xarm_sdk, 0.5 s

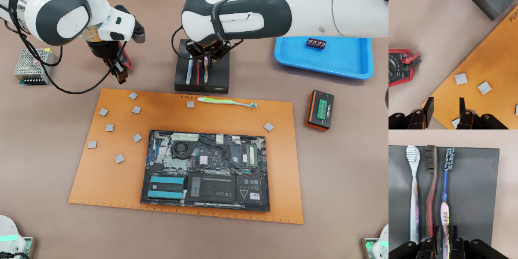R 540 -24 69, 1 1 -100, 0 -100 -1, 20. L 462 246 100, 0 1 -100, -78 -63 0, 40. Camera -8 8 709, 43 1 -90, 2 -100 0
right.set_servo_cartesian([540.0, -24.3, 69.4, -179.5, -0.4, 0.1])
right.set_gripper_position(194)
left.set_servo_cartesian([461.5, 245.7, 100.1, -179.8, 0.3, -51.0])
left.set_gripper_position(383)

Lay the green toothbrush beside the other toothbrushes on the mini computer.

right.set_servo_cartesian([510.5, -40.4, 88.5, -180.1, 0.3, 22.2])
right.set_gripper_position(288)
left.set_servo_cartesian([461.6, 245.9, 100.1, -179.8, 0.3, -51.1])
left.set_gripper_position(388)
